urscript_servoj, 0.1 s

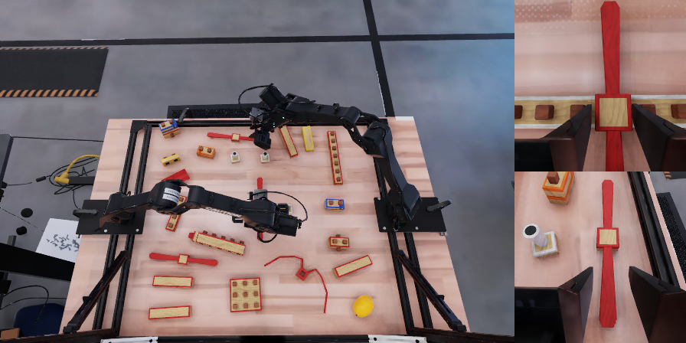R joints -37 133 102 -23 -19 -25, 305 28 61, 8 63 -77, 99 -12 0, 32. L joints -8 141 116 -70 -29 -99, 18 4 30, 50 1 -87, -1 -100 -1, 37. Camera -301 15 1024, 42 0 -91, -1 -100 0
servoj([-0.6498, 2.3204, 1.7779, -0.4007, -0.3352, -0.4277]) # right
rq_move(154) # right
servoj([-0.1399, 2.4528, 2.0249, -1.2288, -0.5064, -1.7216]) # left
rq_move(137) # left

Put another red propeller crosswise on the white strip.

rq_move(152) # right
servoj([-0.1429, 2.4436, 2.0263, -1.2370, -0.5098, -1.7228]) # left
rq_move(107) # left
